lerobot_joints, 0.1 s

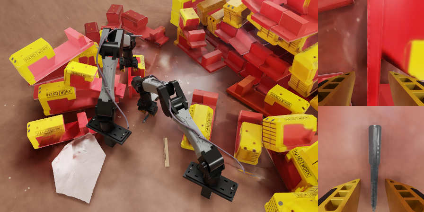R joints 63 162 134 -59 7 59, 260 202 17, 13 -1 -99, 5 -100 1, 38. L joints 22 132 93 -38 -3 -14, 439 448 93, 18 14 -97, 60 -80 -1, 52. Camera -548 -336 1110, 59 34 -73, 51 -86 0
{"right_j1.pos": 62.5, "right_j2.pos": 162.0, "right_j3.pos": 133.7, "right_j4.pos": -58.6, "right_j5.pos": 7.4, "right_j6.pos": 59.4, "right_grip.pos": 40, "left_j1.pos": 21.9, "left_j2.pos": 132.0, "left_j3.pos": 92.6, "left_j4.pos": -38.0, "left_j5.pos": -3.2, "left_j6.pos": -14.4, "left_grip.pos": 55}

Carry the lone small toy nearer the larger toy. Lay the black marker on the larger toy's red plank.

{"right_j1.pos": 62.1, "right_j2.pos": 163.3, "right_j3.pos": 134.2, "right_j4.pos": -58.2, "right_j5.pos": 7.5, "right_j6.pos": 59.2, "right_grip.pos": 38, "left_j1.pos": 21.9, "left_j2.pos": 132.9, "left_j3.pos": 89.6, "left_j4.pos": -35.9, "left_j5.pos": -2.2, "left_j6.pos": -13.2, "left_grip.pos": 54}
